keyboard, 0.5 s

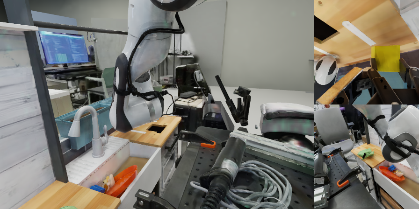R -136 327 811, -23 73 64, -87 14 -47, 38. Camera 518, 0 29 96, 100 0 0

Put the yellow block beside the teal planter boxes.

> d1 f14 s2 x38
